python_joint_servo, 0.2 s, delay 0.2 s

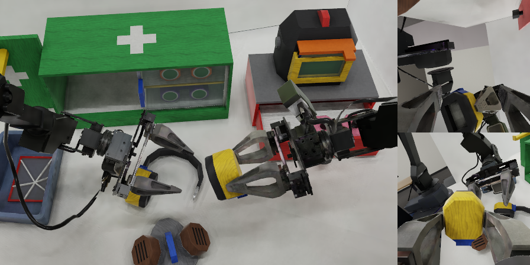R joints 18 1 53 90 68 -118, 207 -14 239, -10 95 -29, 91 -3 -40, 56. L joints -6 22 39 -74 80 -18, 252 63 175, -29 -91 -29, 92 -35 19, 63. Camera -104 59 826, 55 -4 -83, -7 -100 0
right.servo_j([0.306, 0.016, 0.931, 1.563, 1.191, -2.055])
right.gripper.move(0.056)
left.servo_j([-0.102, 0.384, 0.676, -1.286, 1.398, -0.308])
left.gripper.move(0.063)

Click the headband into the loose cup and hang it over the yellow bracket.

right.servo_j([0.280, -0.049, 0.981, 1.558, 1.195, -2.047])
right.gripper.move(0.015)
left.servo_j([-0.201, 0.436, 0.422, -1.052, 1.327, 0.117])
left.gripper.move(0.056)
